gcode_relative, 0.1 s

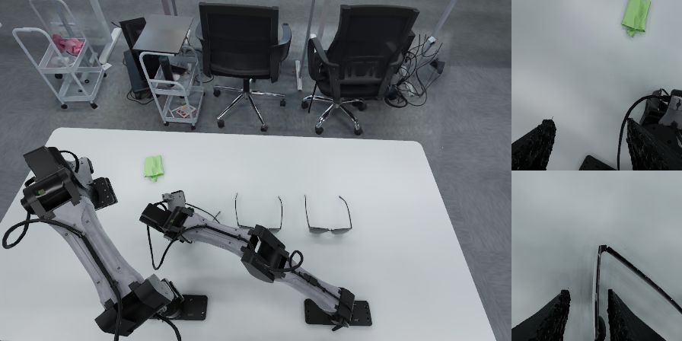R 281 260 45, 57 12 -81, 30 -95 7, 34. L 212 419 298, 40 22 -89, 49 -87 0, 59. Camera -96 19 936, 54 0 -84, 3 -100 2

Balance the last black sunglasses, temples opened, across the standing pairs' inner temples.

T1 G91 G1 X-0.3 Y0.2 Z0.6 A0.0 B0.0 C0.0 S34.0
T2 G91 G1 X0.0 Y0.0 Z0.0 A0.0 B0.0 C0.0 S59.5
